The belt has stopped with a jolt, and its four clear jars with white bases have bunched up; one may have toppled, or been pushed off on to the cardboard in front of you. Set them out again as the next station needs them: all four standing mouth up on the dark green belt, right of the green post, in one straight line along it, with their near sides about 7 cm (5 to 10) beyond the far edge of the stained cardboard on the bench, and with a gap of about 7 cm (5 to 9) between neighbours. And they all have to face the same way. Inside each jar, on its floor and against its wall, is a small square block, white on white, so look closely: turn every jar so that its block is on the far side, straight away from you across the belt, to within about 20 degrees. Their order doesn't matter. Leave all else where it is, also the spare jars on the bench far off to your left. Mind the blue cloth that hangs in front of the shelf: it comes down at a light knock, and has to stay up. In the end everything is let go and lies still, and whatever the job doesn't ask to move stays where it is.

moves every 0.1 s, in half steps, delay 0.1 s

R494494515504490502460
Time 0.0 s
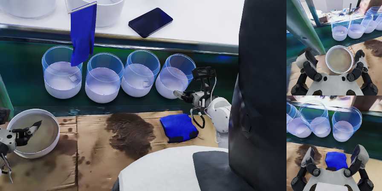C553 R587668389475556579595501530121e626666272 L447666339508526596600503491120e466639204

R488490533506480505460
R487488561509470507460
R481486578513460510460
R484488585515458510467
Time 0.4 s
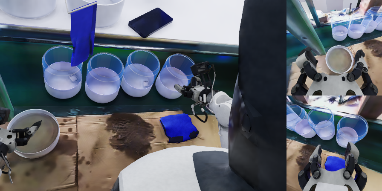C553 R582667396457550575588503548071e629665279 L447666339508526596600503491120e466639204

R485490583515460510481
R485494575511462507495
R486496571509464507500
R492494555507476507500
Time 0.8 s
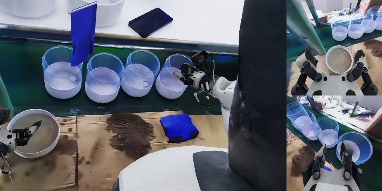C553 R578666410433540563569503572045e633660295 L447666339508526596600503491120e466639204

R495496540506484505500
R496496520504492502500e513480528
R501498510e515488512
hold
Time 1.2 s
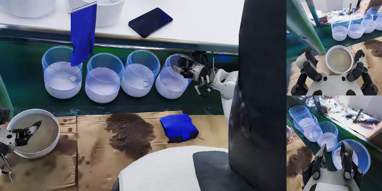C553 R577665417426536557561502579045e634655305 L447666339508526596600503491120e466639204

hold
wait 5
R500516500495500491500
R502530502488498485500
R500538502486498480500
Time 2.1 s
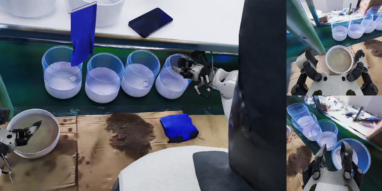C553 R577667417427540556561502579045e634654306 L447666339508526596600503491120e466639204

R502538502486500480500
R500532500491500487500e515486510
R500524500e518490504
R500516498500500498460
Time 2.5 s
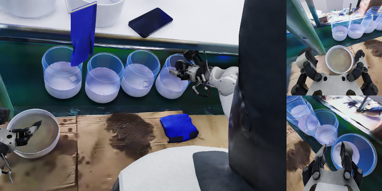C553 R577674417432551552562502579045e635652309 L447666339508526596600503491120e466639204

R500508498500500500460
R500502498500500500467
R500502498498500500487
R500502498498500500488
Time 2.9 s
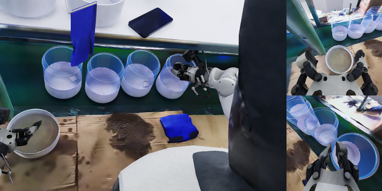C553 R577675417432551552562502579013e636652308 L447666339508526596600503491120e466639204

R500502500500500498488
R500494500
R500486500
R500480500
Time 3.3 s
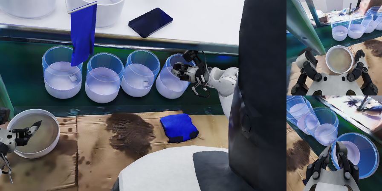C553 R577675417432552552562501579012e636652309 L447666339508526596600503491120e466639204

R500474502
R500476502
R500482504e509492505
R500488504e510492503
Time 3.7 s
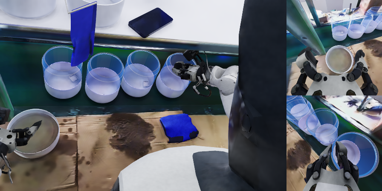C553 R577673416433553552562501579011e637651309 L447666339508526596600503491120e466639204

R498490502
R498492502
R498492502
R498492502
R498494502
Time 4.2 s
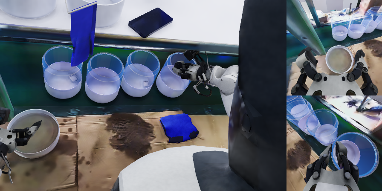C553 R577672417433552552562501579011e638651309 L447666339508526596600503491120e466639204

R498496502
hold
hold
hold
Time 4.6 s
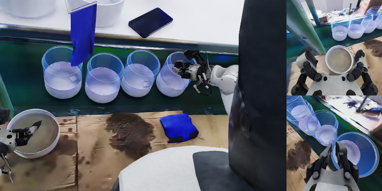C553 R577671417432552552562501579011e638651309 L447666339508526596600503491120e466639204

R513500508500510500490
R526500515498522502490
R545502527498538502490
R558504535498548502490
R564504535500552502490
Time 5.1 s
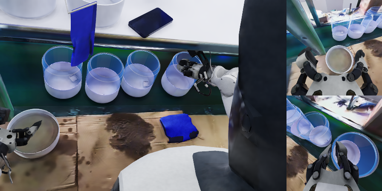C553 R584671422444552565577502564011e637652307 L447666339508526596600503491120e466639204

R566502538500552502490
R566502538498550502490
R568502540498550502490
R572500540500550502490
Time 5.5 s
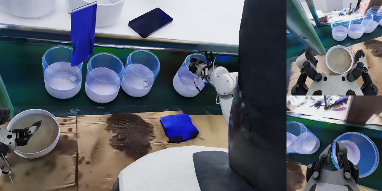C553 R598671431472552581595504531011e634655305 L447666339508526596600503491120e466639204

R574502543500548500490
R576502543500548500490
R578500541500548500490
R578500539500548500490
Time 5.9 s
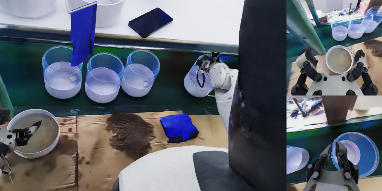C553 R615671439502552585600504495011e628655309 L447666339508526596600503491120e466639204

R580500539500548500490
R570500536500542500490
R565500532500536500490
R548500522500526500490
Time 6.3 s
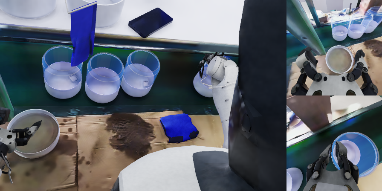C553 R630671447530552580593504463011e622651317 L447666339508526596600503491120e466639204

R533500514498518500490
R513510508496508502490
R504516502494502503490
R500518500494500503490
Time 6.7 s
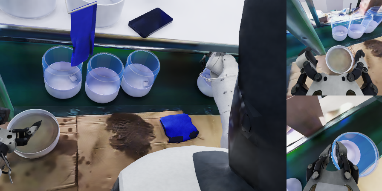C553 R636672450538553576588504453011e620647322 L447666339508526596600503491120e466639204

R500514500
R498508500500500500526
R498506500500500500526
R498506498498500500520
